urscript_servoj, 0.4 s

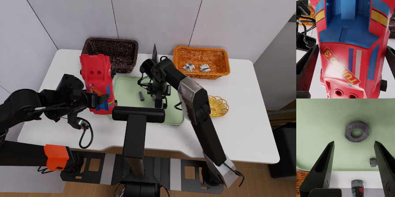R joints 43 134 -129 77 -6 -137, 327 -54 54, 14 0 -99, 0 100 0, 53. L joints -55 70 -77 50 25 145, 206 180 244, 68 -29 -67, 22 96 -18, 90. Camera -109 -34 799, 49 3 -87, 8 -100 1
servoj([0.7465, 2.3475, -2.2572, 1.3435, -0.1118, -2.3953]) # right
rq_move(110) # right
servoj([-0.9625, 1.2280, -1.3412, 0.8743, 0.4405, 2.5371]) # left
rq_move(10) # left

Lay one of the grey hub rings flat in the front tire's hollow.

servoj([0.7397, 2.3510, -2.2085, 1.2918, -0.1105, -2.4031]) # right
rq_move(109) # right
rq_move(119) # left
